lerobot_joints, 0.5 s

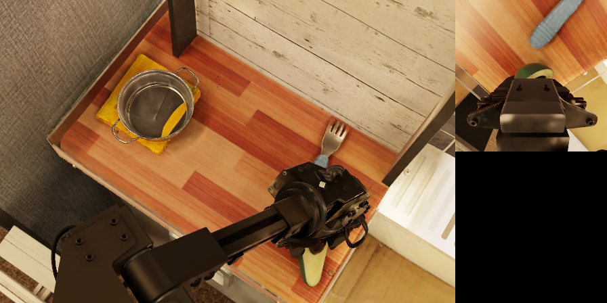R joints -19 15 27 -2 53 -69, 265 -98 44, -8 -1 -100, 77 -63 -5, 35. Camera 86 -103 768, 28 20 -94, 58 -81 0
{"j1.pos": -18.9, "j2.pos": 15.3, "j3.pos": 27.4, "j4.pos": -1.7, "j5.pos": 52.7, "j6.pos": -69.3, "grip.pos": 68}

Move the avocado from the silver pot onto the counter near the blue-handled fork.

{"j1.pos": -19.0, "j2.pos": 16.8, "j3.pos": 27.5, "j4.pos": -1.7, "j5.pos": 52.6, "j6.pos": -70.1, "grip.pos": 54}
